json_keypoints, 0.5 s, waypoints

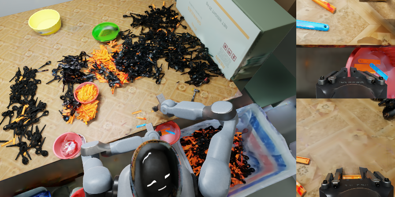R 595 -33 11, 44 25 -86, 48 -88 0, 41. L 403 -33 -61, 38 -12 -91, 25 -94 23, 8. Camera -40 9 1293, 48 1 -87, -2 -100 -2
{"right": {"points": [542.4, -62.5, 114.9, 580.8, -6.3, 11.5, 610.0, -59.5, 11.3]}, "left": {"points": [356.6, -18.4, 49.0, 406.2, -46.1, -57.6, 399.3, -20.1, -63.9]}}

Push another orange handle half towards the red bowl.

{"right": {"points": [481.8, -94.4, 114.6, 519.5, -38.2, 11.0, 548.9, -90.9, 10.7]}, "left": {"points": [356.2, -18.4, 48.8, 404.9, -42.7, -58.7, 399.9, -23.8, -63.3]}}
